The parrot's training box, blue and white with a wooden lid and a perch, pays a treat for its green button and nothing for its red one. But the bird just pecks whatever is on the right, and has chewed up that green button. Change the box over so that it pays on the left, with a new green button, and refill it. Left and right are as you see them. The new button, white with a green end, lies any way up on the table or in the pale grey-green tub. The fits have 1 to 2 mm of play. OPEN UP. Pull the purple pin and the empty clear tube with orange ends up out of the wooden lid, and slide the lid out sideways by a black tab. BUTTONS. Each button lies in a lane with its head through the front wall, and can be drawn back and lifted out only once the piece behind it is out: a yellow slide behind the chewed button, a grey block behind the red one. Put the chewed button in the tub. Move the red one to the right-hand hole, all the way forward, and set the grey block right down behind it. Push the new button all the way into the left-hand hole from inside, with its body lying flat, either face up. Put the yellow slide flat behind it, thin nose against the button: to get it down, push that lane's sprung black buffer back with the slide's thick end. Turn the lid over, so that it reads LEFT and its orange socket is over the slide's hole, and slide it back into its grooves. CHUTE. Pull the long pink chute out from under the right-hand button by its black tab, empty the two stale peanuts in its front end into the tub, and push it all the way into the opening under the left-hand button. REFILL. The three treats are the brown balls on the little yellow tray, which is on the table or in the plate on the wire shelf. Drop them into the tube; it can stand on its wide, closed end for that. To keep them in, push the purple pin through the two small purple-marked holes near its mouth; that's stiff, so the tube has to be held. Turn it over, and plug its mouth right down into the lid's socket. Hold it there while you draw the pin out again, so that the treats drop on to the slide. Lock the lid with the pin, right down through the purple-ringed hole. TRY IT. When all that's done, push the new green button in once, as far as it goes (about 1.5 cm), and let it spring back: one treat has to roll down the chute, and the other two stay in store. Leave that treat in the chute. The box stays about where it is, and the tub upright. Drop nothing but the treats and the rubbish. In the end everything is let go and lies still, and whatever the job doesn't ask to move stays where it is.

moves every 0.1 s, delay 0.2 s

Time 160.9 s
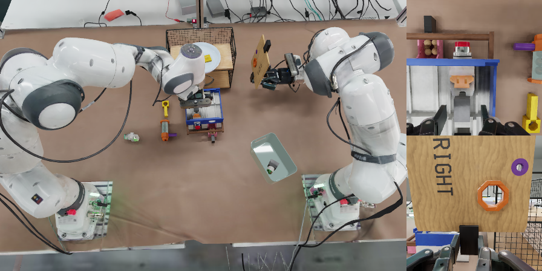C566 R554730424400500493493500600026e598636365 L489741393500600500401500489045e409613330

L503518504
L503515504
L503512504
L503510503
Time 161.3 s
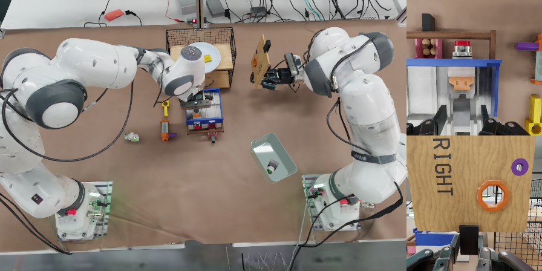C566 R554730424400500493493500600026e598636365 L489743393500600500401500489045e409614331

L503510503
L503510503
L503509503
L503507503500501501460
L503503503500501501460
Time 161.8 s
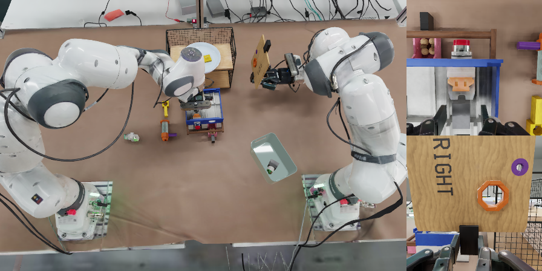C566 R554730424400500493493500600026e598636365 L489745393500600500401500490045e410615332

L504500503500500500460
L504498503500500500471
L503497502500500500477
L502498502500500500477
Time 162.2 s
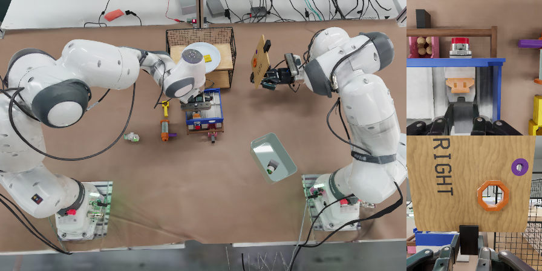C566 R554730424400500493493500600026e598636365 L490747394500600500400500491024e411616333

L501498502500500500477
L500498502
L500498502
L500498502
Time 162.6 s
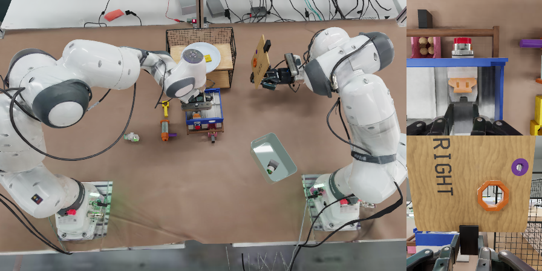C566 R554730424400500493493500600026e598636365 L490747394500600500400500491024e411616333

L500498502
L499498502
L499499502
L499499502
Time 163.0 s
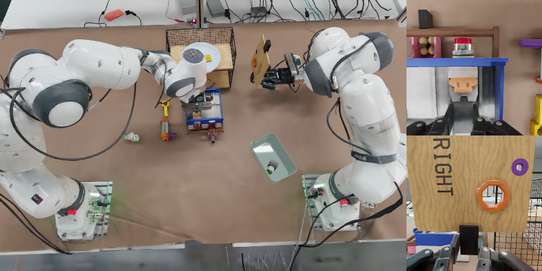C566 R554730424400500493493500600026e598636365 L490747394500600500400500491024e411616333

L499499502
L499499502
L499499502
L499499502
L499499502
L499499501
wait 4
L499488501
L499477501
L499466500
L498457498
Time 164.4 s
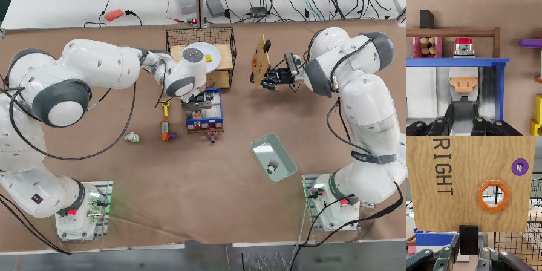C566 R554730424400500493493500600026e598636365 L491746394500600500400500491024e410616333

L497450491
L494450480
L492463458497501501490
L491475442496501501490
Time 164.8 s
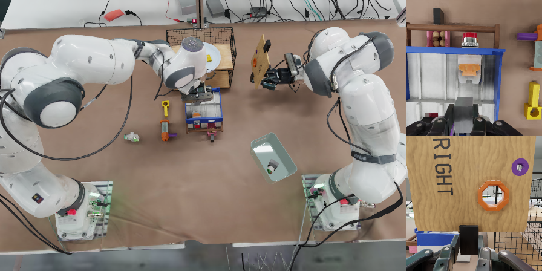C566 R554730424400500493493500600026e598636365 L491735399501600503401501489024e408613331

L489487434496501501490
L485497427495500501490
L484501425496500501490
L484503423496500501490
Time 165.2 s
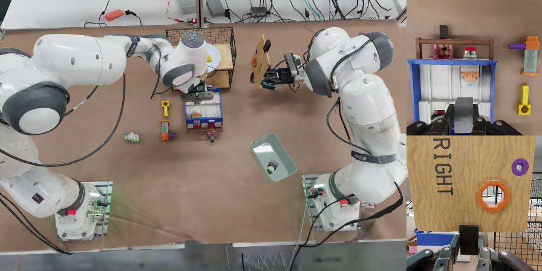C566 R554730424400500493493500600026e598636365 L491725391500600504400501491024e404608325

L487503437496500500490
L487505438496499499490
L486507438496499498490
L486509432496499498490
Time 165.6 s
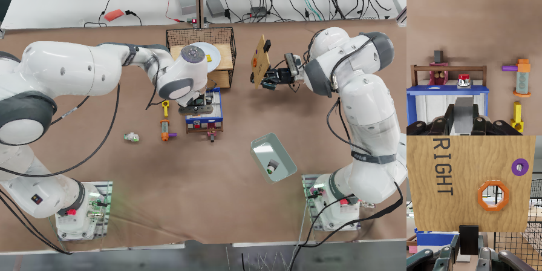C566 R554730424400500493493500600026e598636365 L490725377498600503400498492024e402604318

L487507441496499498490
L486513441496499498490
L486520443497499498490
L485527441496498499490
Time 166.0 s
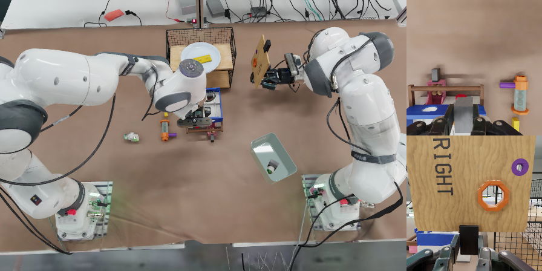C566 R554730424400500493493500600026e598636365 L489727366498600503400498492024e400602314

L486537447496498499490
L487543456497499499490
L489547465497499499490
L491550473
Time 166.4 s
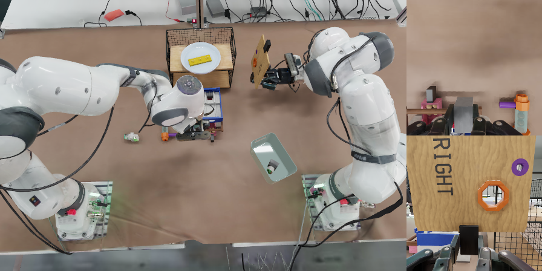C566 R554730424400500493493500600026e598636365 L488734356499600502400499491024e400601312

L493549478
L494542482
L494537484
L494531486
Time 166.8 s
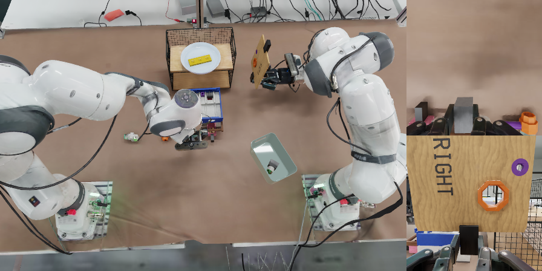C566 R554730424400500493493500600026e598636365 L487745351501600501400501491024e403604315

L494526486
L495520487
L495518487
L495517487
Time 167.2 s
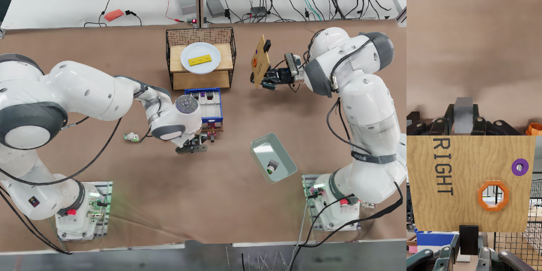C566 R554730424400500493493500600026e598636365 L487752351501600500400501491024e407607318

L495517487
L495518487
L495519487
L495518488
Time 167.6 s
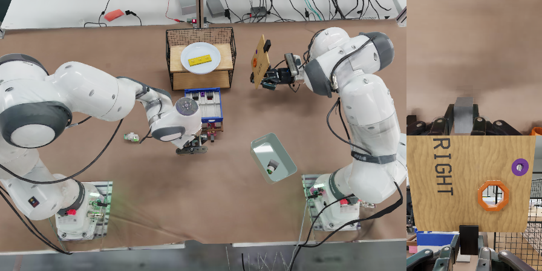C566 R554730424400500493493500600026e598636365 L487755350501600500400501491024e409608319

L496515488e506505503
L496512488
L496509488
L497508488
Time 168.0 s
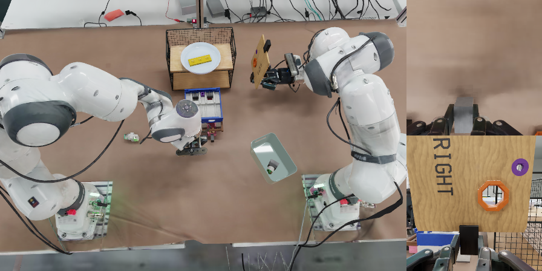C566 R554730424400500493493500600027e598636365 L486758350500600501400501491024e410609320

L497507488
L497507488
L497507489
L497506491
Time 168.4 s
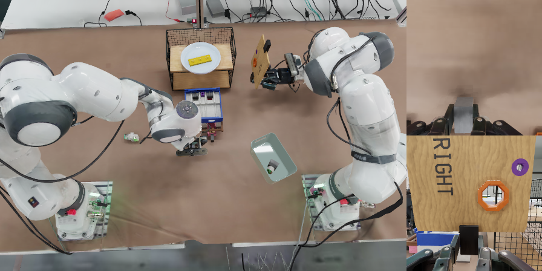C566 R554730424400500493493500600027e598636365 L486758350500600501400500491024e410609321

L497504494499500500517
L497501496500500500517
L497499497500500500517
L497498498500500500511
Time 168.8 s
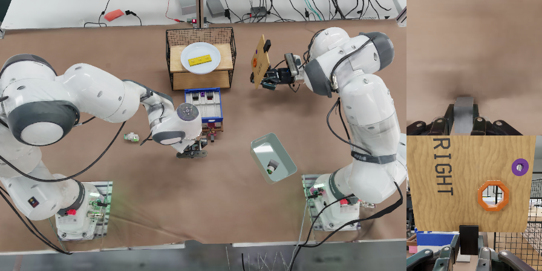C566 R554730424400500493493500600027e598636365 L486760348500600500400500491027e411610321

L498497499
L498497499
L499497499
L499497499
L499497500
L499497500
L498497501
L498497501
L498497500
L499498500
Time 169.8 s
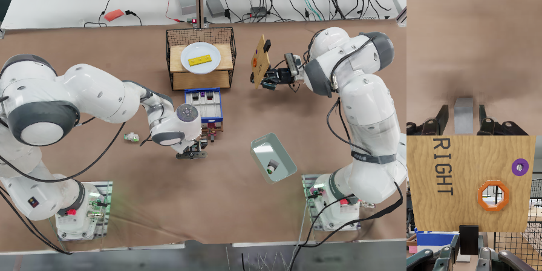C566 R554730424400500493493500600027e598636365 L486760347500600500400500491041e411610321

hold
hold
hold
L500479500
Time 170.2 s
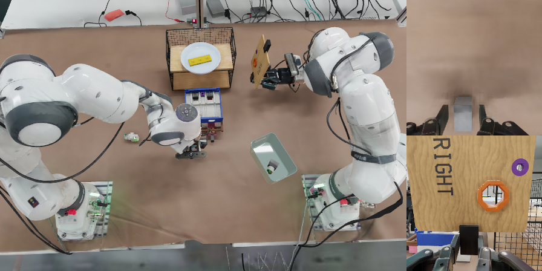C566 R554730424400500493493500600027e598636365 L486760347500600500400500491041e410609320

L500458500
L499438501
L498425502
L497421506501503501506
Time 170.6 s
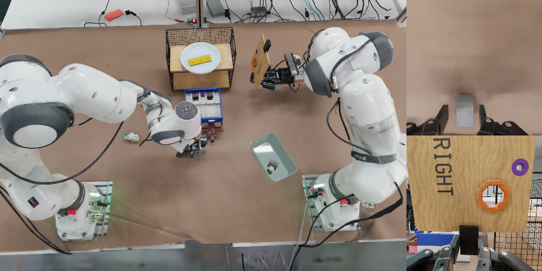C566 R554730424400500493493500600027e598636365 L486755347501600499401501489041e408607318

L496422509501503501506
L499432521500503501510
L504440533
L509460544499502501508
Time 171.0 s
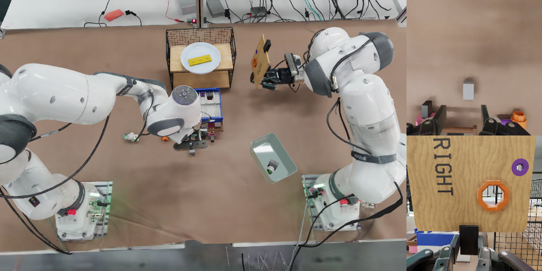C566 R554730424400500493493500600027e598636365 L486732348501600501401501488046e397599308

L514477551498502501500
L515491551497502501500
L517503553497502501500
L519511555497503502500
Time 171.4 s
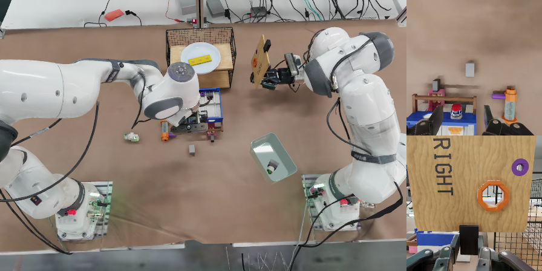C566 R554730424400500493493500600027e598636365 L486717358501600502401501488054e392597304

L520516555497503502500
L519528551498503503500
L517536546499503503500
L514540540500503503500
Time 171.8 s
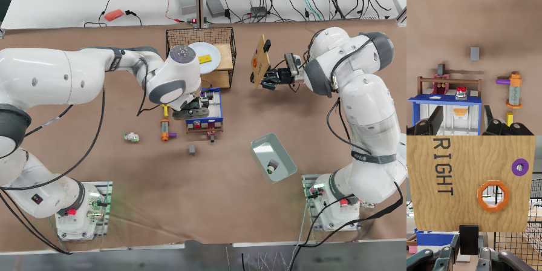C566 R554730424400500493493500600027e598636365 L488717370502600501401502488055e395600311

L512534533500504502500
L511531527501504502500
L509527523502504501500
L508525521502504501500
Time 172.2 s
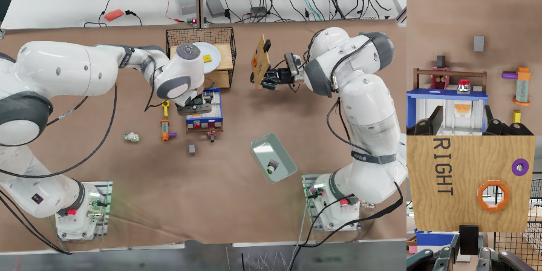C566 R554730424400500493493500600027e598636365 L489725376501600498401501487055e401604318

L507524520502503501500
L506522519502503502500
L506522519503503502500
L506521519503503501500
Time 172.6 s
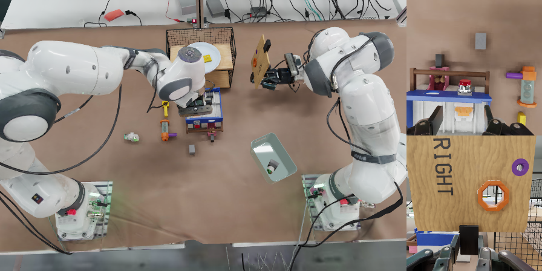C566 R554730424400500493493500600027e598636365 L490730377501600498401501488055e403605321

L506521518502503501500
L506521518502502501500
L505518517502502501500
L505515517503503501500
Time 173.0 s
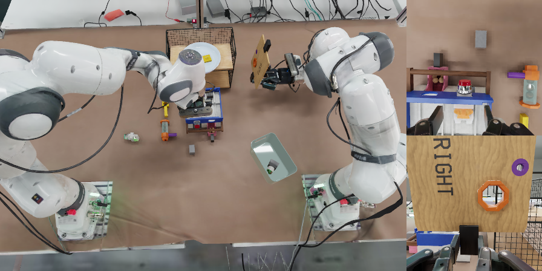C566 R554730424400500493493500600027e598636365 L490733378501600498401501488055e404606322

L505513517503503502500
L505511516503503502500
L505511516502502502500
L505511515502502501500
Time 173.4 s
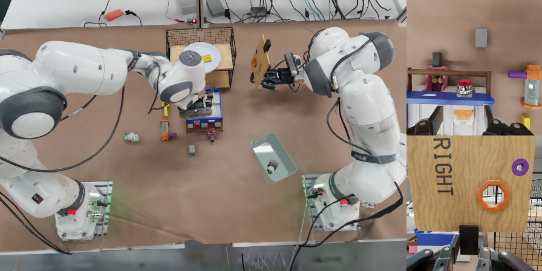C566 R554730424400500493493500600027e598636365 L490734378501600498401501489055e404607323

L505511514
L505509511
L504506507
L502502503
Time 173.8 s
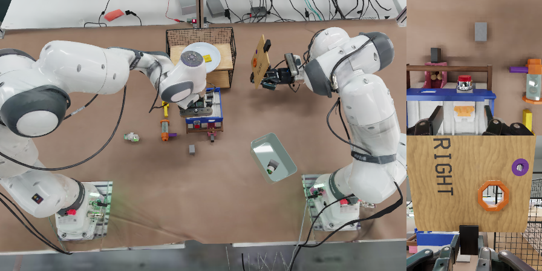C566 R554730424400500493493500600027e598636365 L491736381500600500400500491055e405608325

hold
L499496498
L499496497
L498496497
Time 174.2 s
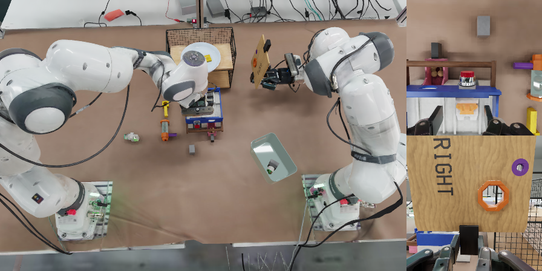C566 R554730424400500493493500600027e598636365 L492738383500600499400500491055e407610327

L498497497
L498497497
L497497498
L497497498
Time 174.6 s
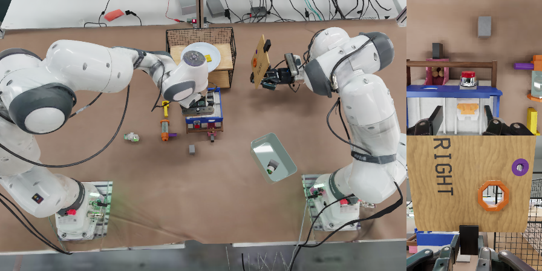C566 R554730424400500493493500600027e598636365 L492738383500600499400500491055e407610327

L496497499
L496498498
L496499498
L496500497
